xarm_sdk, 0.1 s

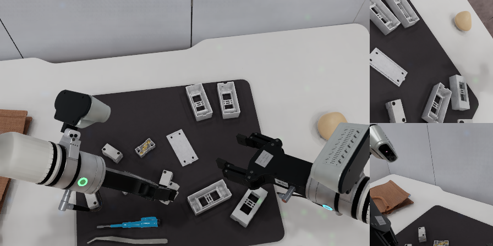R 338 -78 180, 60 66 -45, 70 -71 -11, 52. L 305 41 129, -6 -69 -72, -56 -57 60, 20. Camera 92 34 789, 45 -6 -89, -13 -99 0
right.set_servo_cartesian([338.2, -78.5, 180.4, -166.6, -62.7, 32.8])
right.set_gripper_position(718)
left.set_servo_cartesian([304.7, 40.6, 128.7, 140.3, -21.0, -27.9])
left.set_gripper_position(272)

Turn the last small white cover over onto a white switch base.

right.set_servo_cartesian([337.0, -92.7, 166.5, -168.0, -53.3, 31.5])
right.set_gripper_position(716)
left.set_servo_cartesian([316.2, 49.5, 110.3, 150.8, -23.3, -34.3])
left.set_gripper_position(0)
